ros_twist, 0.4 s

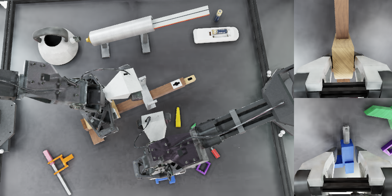R -164 -62 23, -13 -17 -98, 14 -98 16, 32. L -7 93 89, 4 -11 -99, -94 -34 0, 30. Camera -164 -5 782, 26 -2 -97, -7 -100 0

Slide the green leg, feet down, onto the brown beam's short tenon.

right_twist: {linear: {x: -0.015, y: -0.027, z: 0.073}, angular: {x: 0.02, y: -0.05, z: 0.08}}
right_gripper: {position: 0.033}
left_twist: {linear: {x: 0.000, y: 0.000, z: 0.000}, angular: {x: 0.00, y: 0.00, z: 0.00}}
left_gripper: {position: 0.020}
